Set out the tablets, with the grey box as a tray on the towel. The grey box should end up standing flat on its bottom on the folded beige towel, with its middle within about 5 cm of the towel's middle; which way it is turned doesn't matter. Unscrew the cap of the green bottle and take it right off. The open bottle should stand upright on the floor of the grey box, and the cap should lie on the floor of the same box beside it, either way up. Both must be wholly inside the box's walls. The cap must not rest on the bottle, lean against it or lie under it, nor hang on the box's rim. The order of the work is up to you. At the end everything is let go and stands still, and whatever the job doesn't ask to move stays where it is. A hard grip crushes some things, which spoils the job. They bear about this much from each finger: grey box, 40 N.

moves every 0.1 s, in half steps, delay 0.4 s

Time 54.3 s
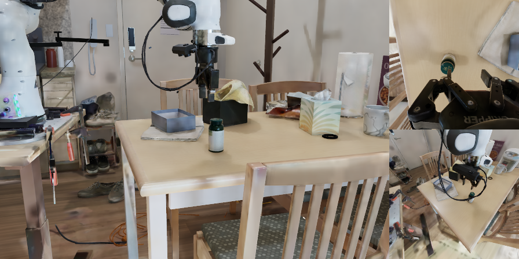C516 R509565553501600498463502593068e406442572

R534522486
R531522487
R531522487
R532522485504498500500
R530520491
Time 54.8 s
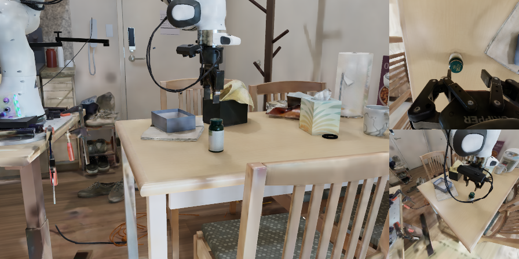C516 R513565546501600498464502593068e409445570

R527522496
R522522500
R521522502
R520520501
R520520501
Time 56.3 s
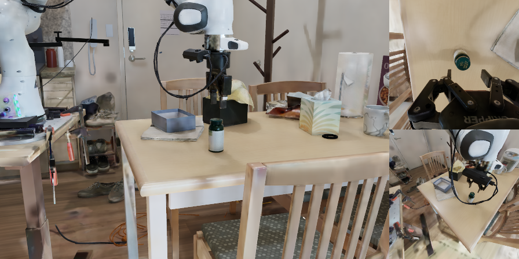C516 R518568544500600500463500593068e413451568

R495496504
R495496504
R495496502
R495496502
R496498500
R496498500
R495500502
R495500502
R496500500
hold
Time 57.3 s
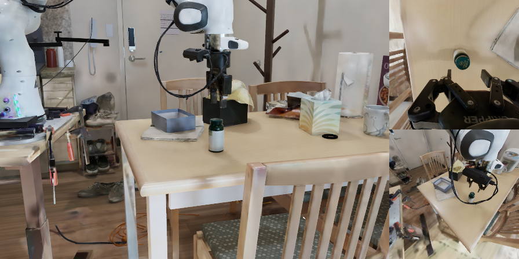C516 R518568544501600500463500593068e413450568

hold
hold
hold
hold
R503518499
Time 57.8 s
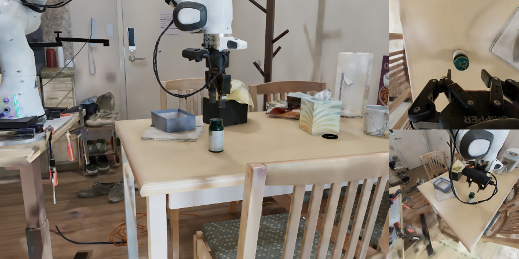C516 R518567544500600500463500593068e412450568

R503534499
R504546497
R508552497
R513552496
R518548496
R520536497
R520532497
R521530495
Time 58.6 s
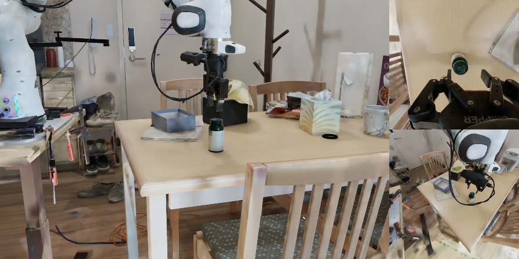C516 R515571544499600501463499593068e413450568

R521532495
R521536495
R521534495
R522530496
R522522496
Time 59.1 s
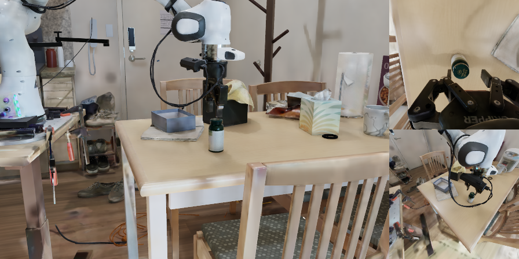C516 R515575544499600500463499593068e414452568

R522518496
R524516497
R522516496
R522514498
R517512498
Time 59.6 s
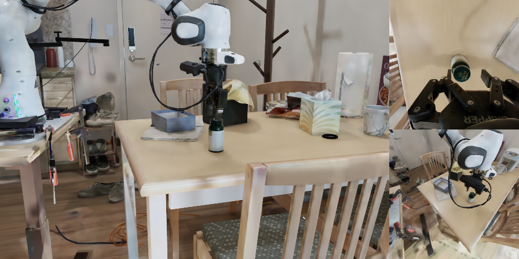C516 R515578544498600500463499593068e415454568

R512506499
R507502499
hold
hold
R497496501
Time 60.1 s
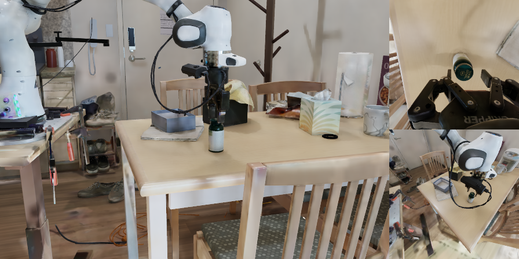C516 R517580544500600500463500593068e416455568

R495498502
R495498502
R495498502
R495498502
R495498502
R495498502
R495498502
R495498502
R495498502
R495498502
R495498502
R495498502
R496498500
R496498500
R497496501
R497496501
R493496496
R488498494
R488500492
R490500493
R497500494
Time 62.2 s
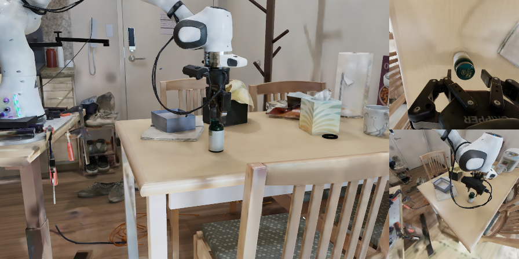C516 R518580544501600500463500593068e417456567

R500500496
R502500496
R502500496
R502500496
R502500496
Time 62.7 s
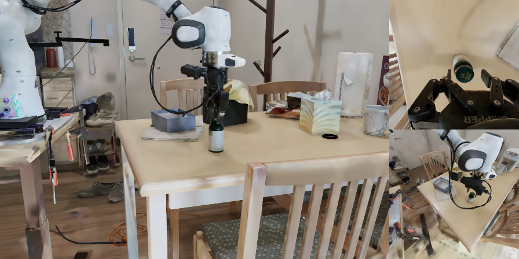C516 R516580543500600500463500593068e416455567

R504500497
R504500497
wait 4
R500502500500500500460
R500502500500500500460
R500502500500500500460
R500500500500500500460
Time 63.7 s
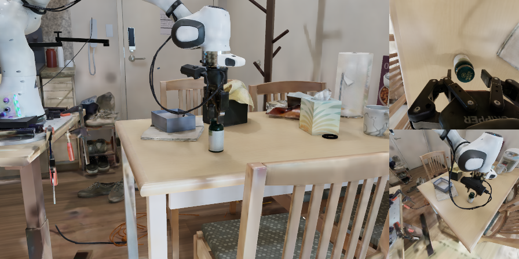C516 R516580543500600500463500593068e416455567

R500500500500500500460
R500500500500500500460
R500500500500500500460
R500500500500500500460
hold
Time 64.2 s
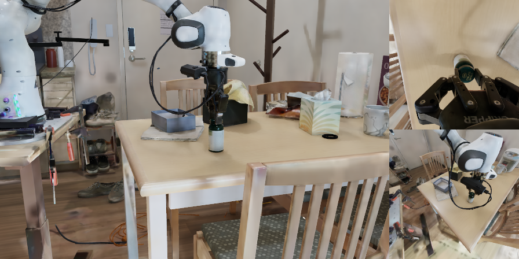C516 R516580543501600500463500593040e416455567

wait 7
R500472500
R499442502
R490408515
R475384530
R458394550500502504490
R444412565499504506490
R434444576498506508490
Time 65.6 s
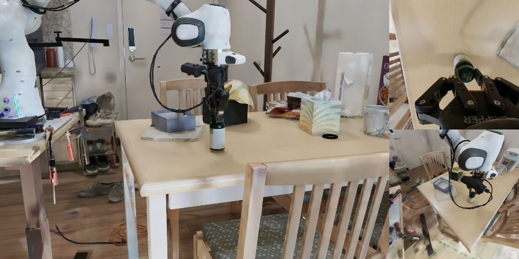C516 R517577543502600500463501593040e415453567

R427468580497508510490
R426484577495508509490
R429490576495510506490
R435492574494508503490
R439490574493508501490
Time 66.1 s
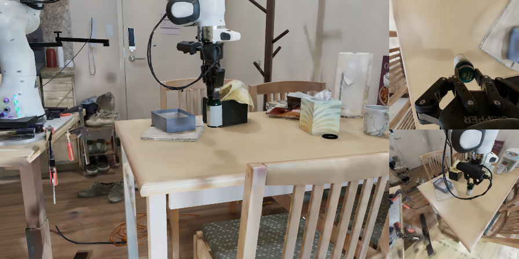C516 R515562551504600502462499593040e407443570

R442490573494508499490
R442488573494508499490
R444488574496508500490
R445488575496508500490
R447488576496508500490
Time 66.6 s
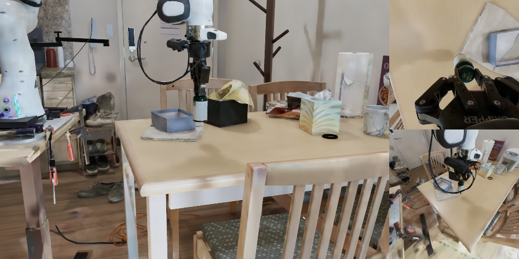C516 R502561569500600503466498594040e400436576

R447490576495508497490
R449490577495508497490
R449490577495508497490
R449488577496508498490
R449488577496508498490
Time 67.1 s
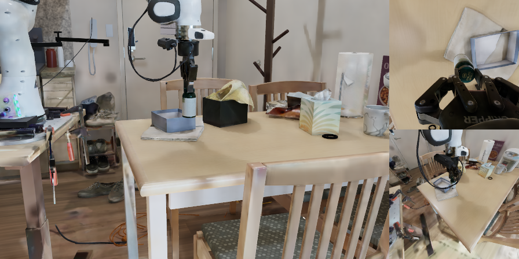C516 R493561583499600503468497595040e394431580

R452488576496508498490
R453488573495508497490
R469488551495506497490
R473490544495506497490
R477490540495506497490
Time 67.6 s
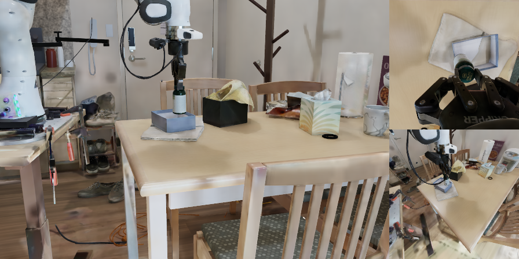C516 R482561600499600503471497596040e387428584

R478490538496506498490
R483490534496506498490
R487490529496504498490
R490490524497504496490
R492490520496504495490
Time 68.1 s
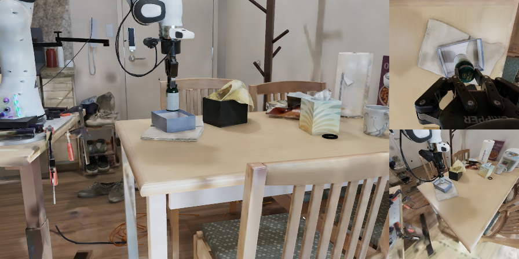C516 R475561611499600502473498596040e383426586

R493490519495504497490
R493490519496504498490
R495490518496504498490
R495490518496506498490
R498490512496506498490
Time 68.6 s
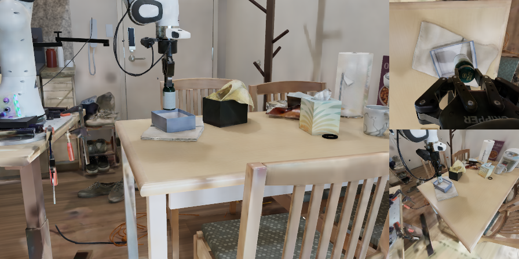C516 R472561616499600502474498596040e382425587

R500490509496504498490
R502490505
R504490502
R504490502
R505490503
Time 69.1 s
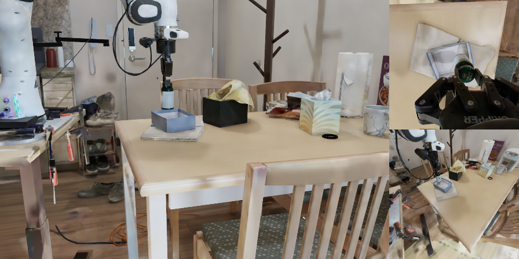C516 R470561619499600502474498597040e381425587

R503492504
R503494504
hold
hold
hold
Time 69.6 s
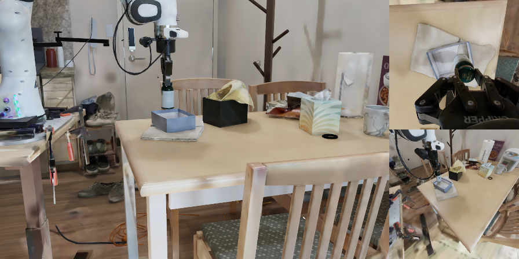C516 R470560619500600501475499597040e381425587

hold
R501524498
R500548500
R500566500
R504576502
R505574503
R507562504
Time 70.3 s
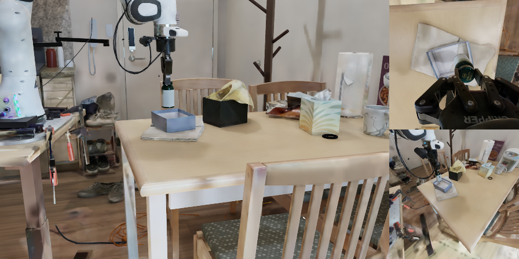C516 R470560620500600500476500597040e381425588

R509550505
R509540505
R509536505
R511534506
R509534505
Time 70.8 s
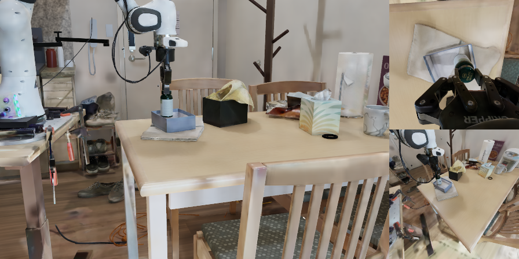C516 R469569619499600499476500597040e386428590

R510536503
R510532503
R510526503
R511522506
R511516506
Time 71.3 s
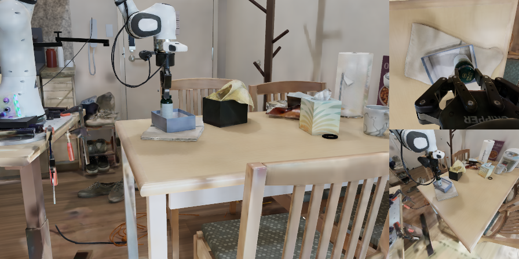C516 R469573619499600499475500597040e388429591

R511516506
R512514504
R512514504
R510514503
R507512504
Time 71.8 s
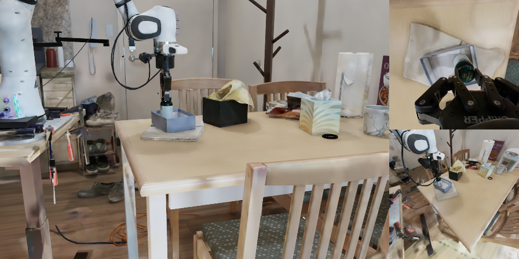C516 R469575619499600499475501597040e389430591

R505506503
R505502503
hold
hold
hold
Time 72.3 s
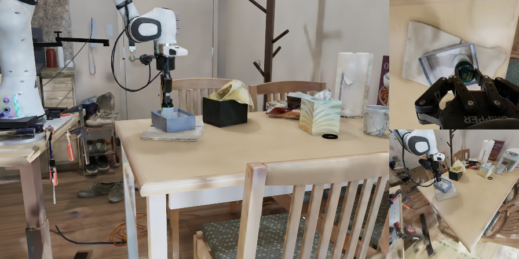C516 R470577620500600500476500597040e390431592

hold
hold
R495510497
R491520495
R488530494
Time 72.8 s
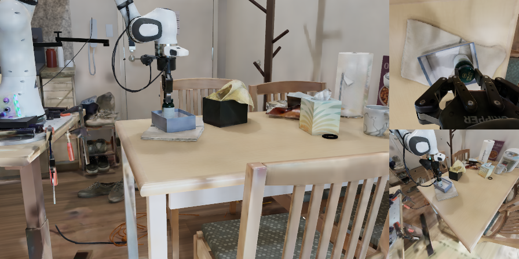C516 R471577620500600500476500597040e391432592

R485540494
R485540494
R485540494
R485538494
R485538494
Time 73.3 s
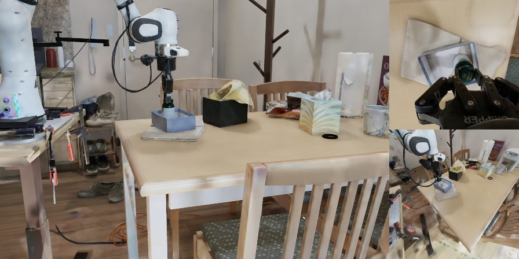C516 R471577620500600501476499597040e391432592

R485538494
R485538494
R485538494499490502490
R485538494499480502490
R485538494497466501490
R485538494497456501490
R485538494497446501490
R485538494497438501490
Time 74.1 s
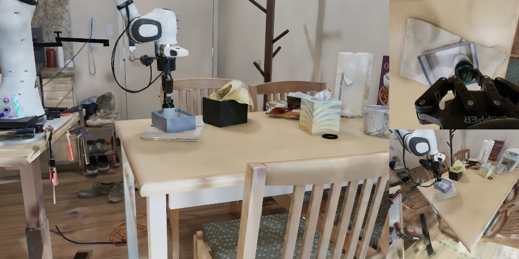C516 R471578620501600501473499596040e391432592

R485538494497430501490
R482538495497424501490
R482538495497420501490
R484538496497416501490
R482538495497414501490
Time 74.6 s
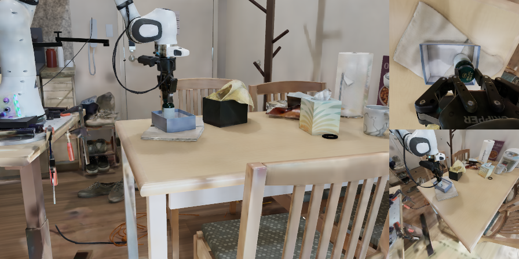C516 R471578620501600501449499586040e392432590

R482538495497412501490
R482538495497412501490
R482538495497412501490
R482538495497414501490
R483538498497414501490
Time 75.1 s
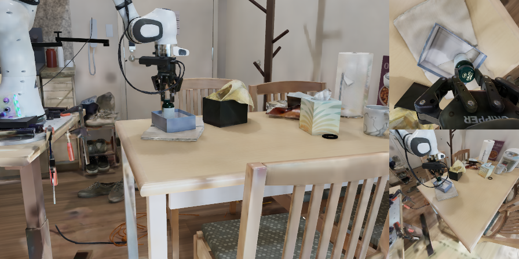C516 R471578620501600501411500546040e393432587

R481538497497420501490
R481538497498424504490
R481538497498434504490
R482538495498442504490
R482540495498454504490
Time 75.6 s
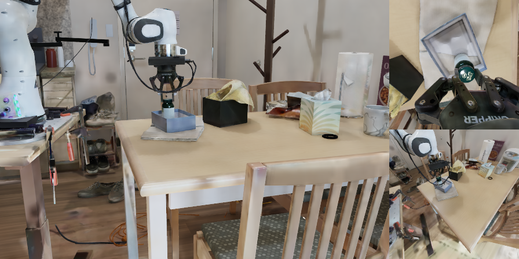C516 R471578620502600501400502493040e394432584

R480540494498464504490
R485528494498478504490
R488518494498486504490
R491506495497492505490
R494496495497496505490
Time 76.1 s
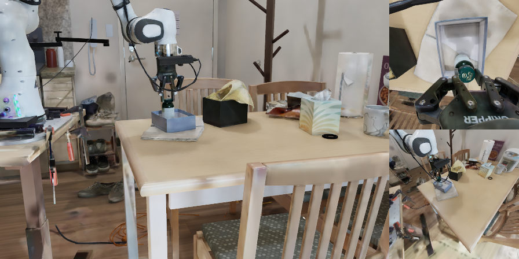C516 R471577620502600501410503457040e395432581

R494484495497498505490
R494474495
R491456495
R490442493
R488448492
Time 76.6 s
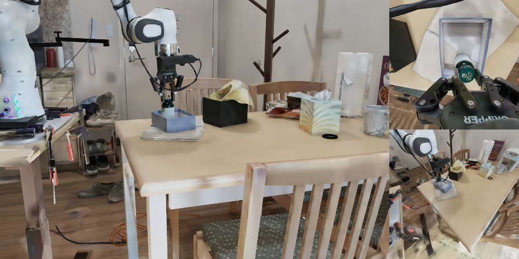C516 R471577620502600502413503450040e395432580

R488458489495498502490
R484472487495498502490
R481482488
R482486486
R482488486
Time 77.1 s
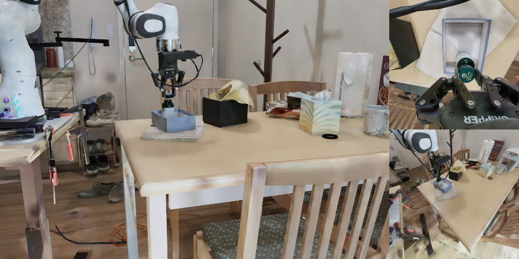C516 R472573621501600503413502450040e393431580

R485488490
R487490491
R489492494
R493496496
hold
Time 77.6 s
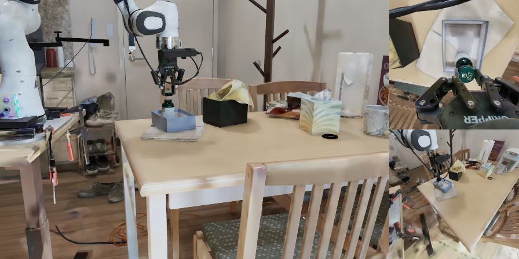C516 R472570621500600501414501450040e392430580

hold
R503504504
R503504504
R503502504
R503502504
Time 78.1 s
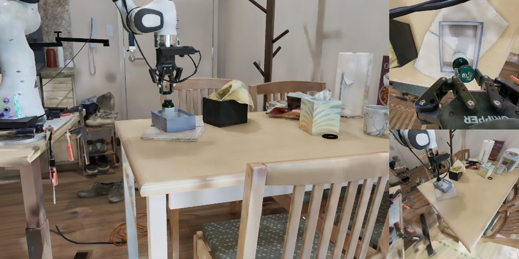C516 R470569619500600500414500450040e389428580

R503502504
R503502504
R504502502
R504502502
R504502502
R504502502
R504502502
R504502502
R504502502
R516502481
R529502461
R542504436
R550506420
R551522418
R548536426
R534562448
R525582468
R519596485
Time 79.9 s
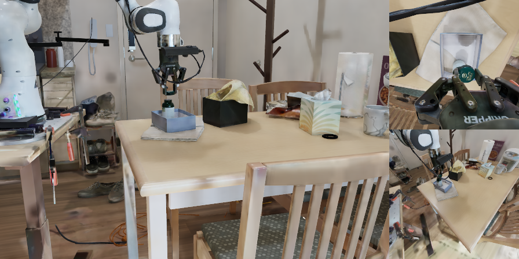C516 R475569611501600501414501450040e391429578

R517600493
R517576498
R516568499
R516558499496502495490
R517552498496502495490
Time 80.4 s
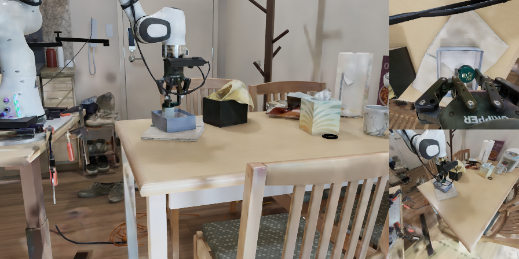C516 R479579603499600501414500450040e398434574

R515546497496502495490
R515540497497502494490
R513536496497502494490
R513530496498502495490
R511528497
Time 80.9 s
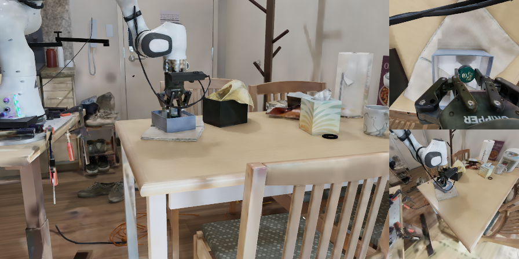C516 R479591603498600501414499449040e406441575

R513526496
R512526495496502495490
R512526495496502495490
R511520497496502495490
R511514497496502495490
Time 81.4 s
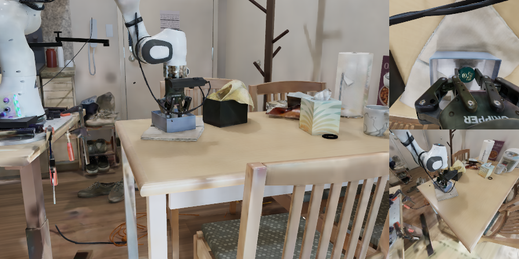C516 R479596603498600502414500449040e409445575

R511510497497502496490
R511506497497502496490
R509506496497502496490
R509506496
R507506495
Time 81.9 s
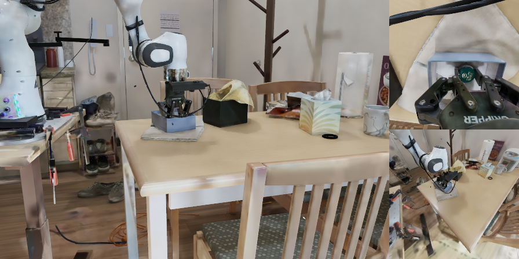C516 R479599603498600501414499449040e410446575

R505506498
R503504499
hold
hold
hold
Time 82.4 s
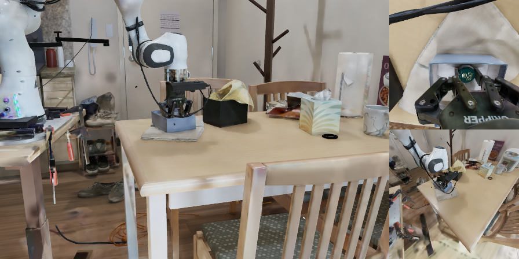C516 R480599603499600501414500449040e411447575

hold
R500498500500500500514
R500498500500500500510
R500498500500500500510
R498498499500500500505
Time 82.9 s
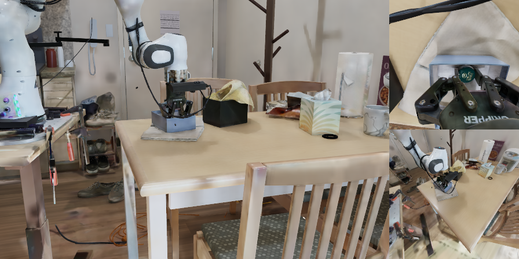C516 R481600603500600500414500450040e411447576

hold
hold
hold
hold
hold
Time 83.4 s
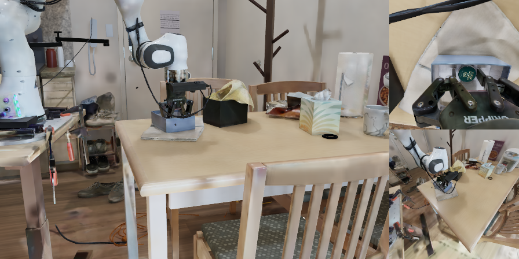C516 R481600603500600500414500450050e411447576

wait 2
R498478499
R498456499
R496420498
R492388498
R483364498
R477352497
R471354494
R470362493500498504500
R467386494500496504537
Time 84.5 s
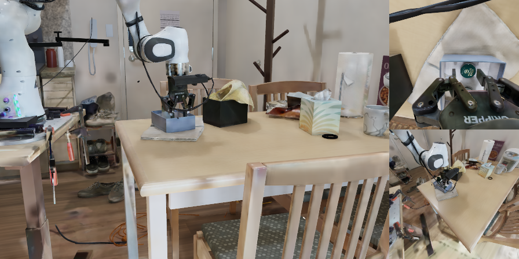C516 R484592603502600500413502450050e407443575

R469408495502496505537
R468442497501496507535
R472470497503496508526
R474488498503496508516
R478494500503496506508
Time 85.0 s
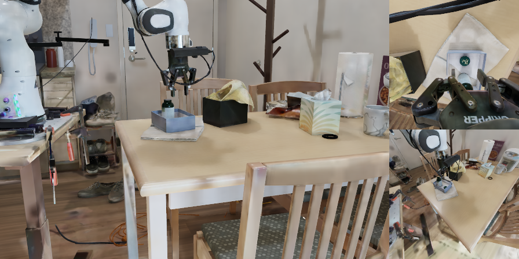C516 R484568603504600499413503451057e394431575

R479494501503496506500
R481492502503496506500
R484492501
R489492499
R494494499
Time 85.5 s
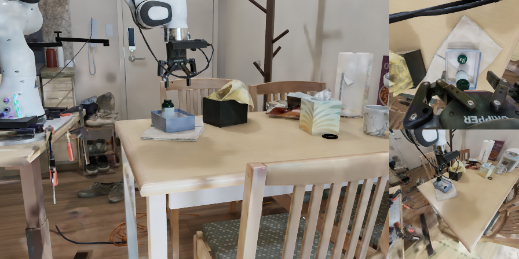C516 R483563602503600499413502451088e390428575

R497496501
hold
hold
hold
hold
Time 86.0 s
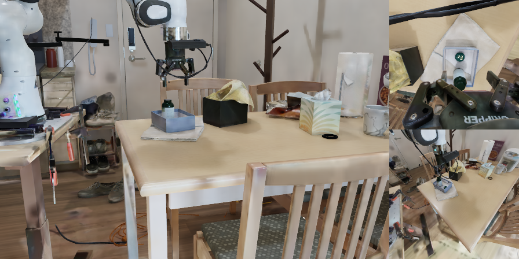C516 R481562603500600500414500449088e389428574

hold
hold
hold
hold
hold
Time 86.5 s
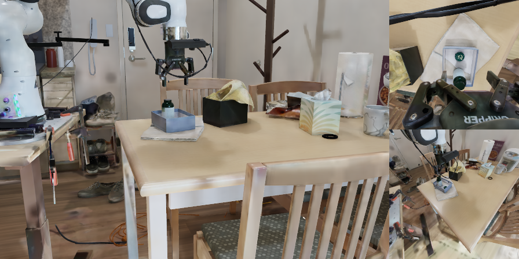C516 R480562603500600500414500449088e389428575

hold
hold
hold
hold
hold
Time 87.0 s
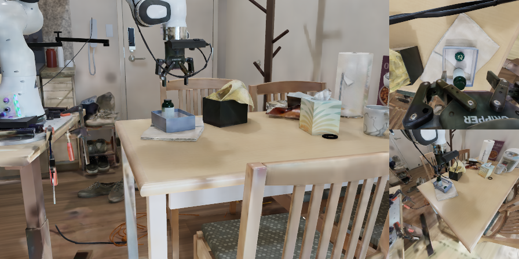C516 R480562603500600500414500449088e389428575

done
